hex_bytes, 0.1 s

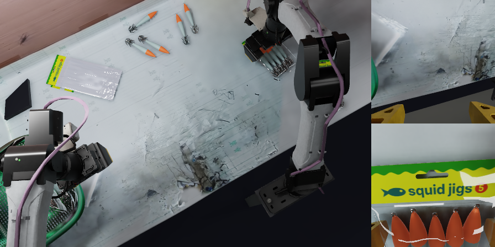R 243 1043 514, 1 100 -1, 81 0 59, 90. L -210 859 121, 28 95 10, 83 -29 47, 58. Camera 1059, 0 97 26, 100 0 0

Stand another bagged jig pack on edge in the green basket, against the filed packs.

7FF7E87D281280880936F7F687380E7CC7F680D630
